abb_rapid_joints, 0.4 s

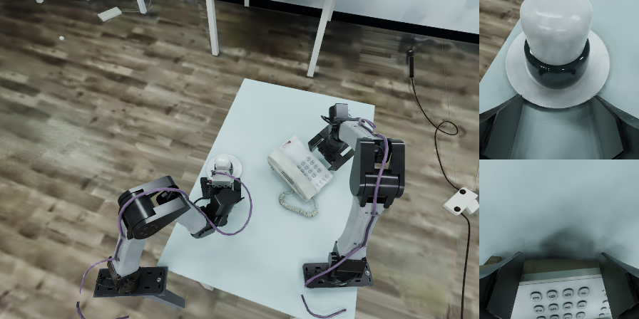R joints -6 114 78 -37 5 47, 406 -338 31, 28 -11 -95, -77 -61 -15, 87. L joints -58 119 39 55 -52 -21, 325 34 18, 96 -5 -26, -5 -100 0, 81. Camera -144 -31 905, 54 0 -84, -3 -100 -2
T_ROB_R: MoveAbsJ [-5.7,114.2,77.7,-37.0,4.9,46.6], vmax, fine, tool0;
T_ROB_R: g_MoveTo 87.0;
T_ROB_L: MoveAbsJ [-57.7,119.5,39.5,54.6,-52.1,-20.6], vmax, fine, tool0;
T_ROB_L: g_MoveTo 80.7;

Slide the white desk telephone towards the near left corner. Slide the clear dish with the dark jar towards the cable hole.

T_ROB_R: MoveAbsJ [1.2,108.8,69.8,-40.5,0.8,52.2], vmax, fine, tool0;
T_ROB_L: MoveAbsJ [-45.1,122.0,35.7,68.6,-20.9,-5.5], vmax, fine, tool0;
T_ROB_L: g_MoveTo 79.7;
